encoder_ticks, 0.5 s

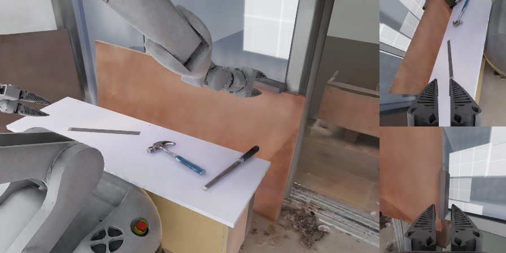R joints -22 -41 -60 -71 -20 -35 -11, 735 -365 268, 91 -19 -38, 38 -5 92, 52. L joints 92 67 21 -92 11 -9 21, 331 365 153, 76 -24 -60, -65 -29 -71, 38. Camera -325 -687 747, 73 43 -52, 51 -86 0
1797,1587,1368,1241,1826,1650,1924,52,3099,2811,2290,998,2173,1942,2290,38

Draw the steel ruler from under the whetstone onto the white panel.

1709,1465,1397,965,1824,1503,1951,53,3101,2813,2289,996,2168,1945,2289,40
